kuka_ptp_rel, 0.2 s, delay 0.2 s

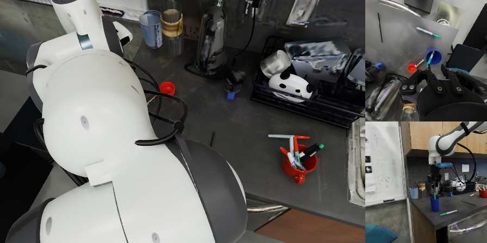R joints 15 -5 25 -125 -3 124 24, 421 338 195, 11 0 -99, -26 96 -3, 40. Camera 14 -17 836, 47 17 -86, 31 -95 -2

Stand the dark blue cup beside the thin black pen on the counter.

PTP_REL {A1 0.01, A2 -0.05, A3 0.00, A4 -0.01, A5 0.02, A6 0.02, A7 -0.02}
